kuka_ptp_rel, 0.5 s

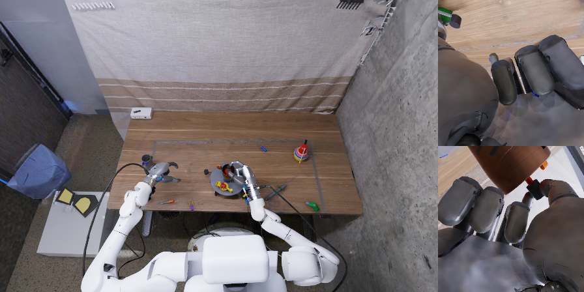R joints -57 -42 -42 -123 2 -7 -37, 508 0 223, 44 88 -17, -90 44 0, 14, tips -45 -154 228, -45 -173 229, -22 -142 136, 2 -144 130, 17 -149 127. L joints 88 64 -24 -125 3 10 -19, 482 277 202, 6 -44 -90, 96 27 -7, 66, tips -80 132 216, -81 210 216, -40 150 120, -16 154 117, 1 158 112. Camera -108 40 1402, 54 1 -84, -1 -100 -2

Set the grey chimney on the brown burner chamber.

R: PTP_REL {A1 -0.18, A2 -0.21, A3 0.10, A4 0.03, A5 0.05, A6 0.23, A7 -0.08}
R: GRIP(32.2)
R: SET_thumb({thumb_x -4.5, thumb_y 8.4, thumb_z 3.7})
R: SET_index({index_x -2.7, index_y -6.6, index_z 2.6})
L: PTP_REL {A1 -25.33, A2 7.60, A3 24.43, A4 5.77, A5 3.59, A6 11.48, A7 -7.75}
L: GRIP(76.5)
L: SET_thumb({thumb_x -1.1, thumb_y -3.2, thumb_z -0.4})
L: SET_index({index_x -1.7, index_y 3.8, index_z -0.5})
